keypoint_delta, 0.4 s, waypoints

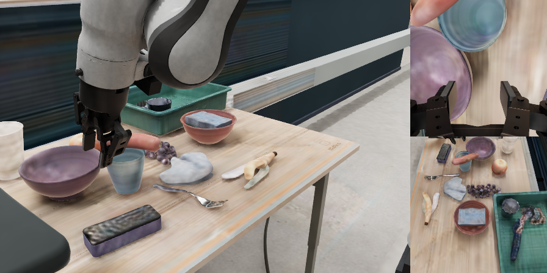R -192 286 603, -26 94 23, 69 34 -64, 44. Camera 409, 0 40 92, 100 0 0

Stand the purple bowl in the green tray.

R483506499496496507501501501
